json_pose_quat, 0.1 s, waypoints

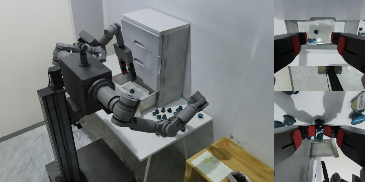R 508 -213 30, 1 66 -75, -100 2 1, 3. L 469 229 228, 23 1 -97, -5 -100 -2, 106. Camera -550 -1267 1316, 49 67 -56, 81 -59 0
{"right": {"position": [0.508, -0.213, 0.030], "rotation": [0.248, -0.652, 0.671, 0.251], "gripper": 0.003}, "left": {"position": [0.469, 0.229, 0.228], "rotation": [0.007, -0.993, 0.026, -0.113], "gripper": 0.106}}

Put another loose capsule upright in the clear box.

{"right": {"position": [0.508, -0.225, 0.059], "rotation": [0.247, -0.652, 0.670, 0.252], "gripper": 0.000}, "left": {"position": [0.467, 0.225, 0.231], "rotation": [0.005, -0.993, 0.026, -0.115]}}
